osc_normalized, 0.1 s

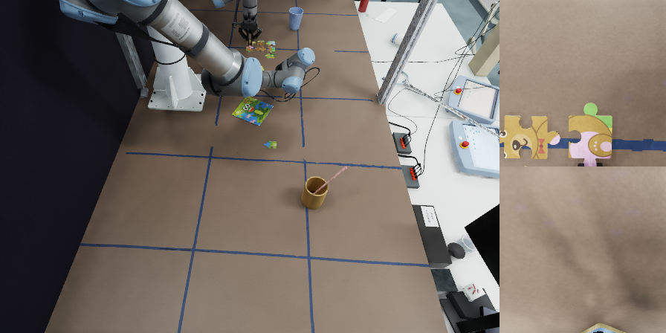R 432 93 19, -52 40 -75, -60 -80 0, 0. L 321 421 18, 0 0 -100, -100 1 0, 14. Camera 408 -1134 1004, -3 57 -82, 100 5 0

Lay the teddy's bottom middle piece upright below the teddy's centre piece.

[0.000, 0.000, 0.000, 0.000, 0.000, 0.000, 0.99, -0.001, 0.000, 0.043, 0.000, 0.000, 0.000, 0.44]
